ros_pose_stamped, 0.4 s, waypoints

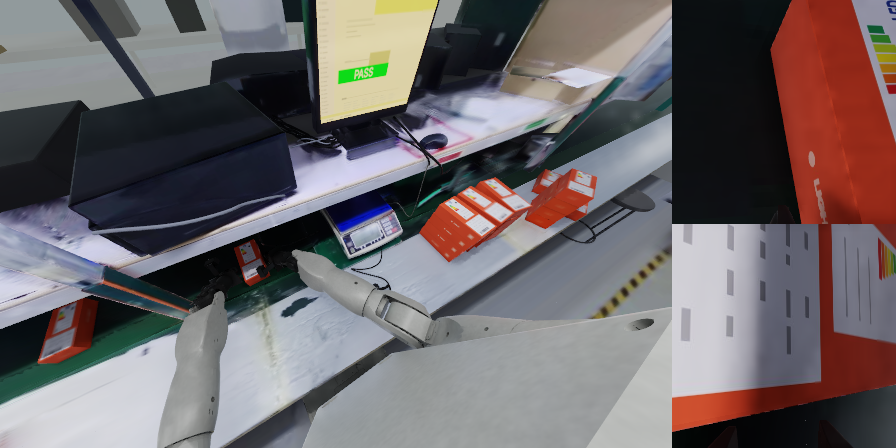R 679 110 9, 69 53 -50, 57 3 82, 30. L 673 250 17, 72 -29 -63, -13 -95 28, 0. Base. Head -29 54. Camera 181 23 791, 52 -29 -81, -49 -87 0
right_pose: {position: {x: 0.6789, y: 0.1101, z: 0.0089}, orientation: {x: 0.506, y: 0.702, z: 0.480, w: 0.143}}
right_gripper: {position: 0.0298}
left_pose: {position: {x: 0.6727, y: 0.2495, z: 0.0175}, orientation: {x: 0.902, y: -0.001, z: 0.402, w: 0.158}}
left_gripper: {position: 0.0000}
base: {forward: 0.0000, left: 0.0000, turn_left: 0.000}
head: {pan: -0.503, tilt: 0.944}

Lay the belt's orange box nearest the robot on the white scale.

right_pose: {position: {x: 0.6858, y: 0.1303, z: 0.0041}, orientation: {x: 0.507, y: 0.700, z: 0.481, w: 0.146}}
right_gripper: {position: 0.0297}
left_pose: {position: {x: 0.6772, y: 0.2299, z: 0.0065}, orientation: {x: 0.898, y: -0.045, z: 0.413, w: 0.148}}
base: {forward: -0.0001, left: -0.0001, turn_left: 0.000}
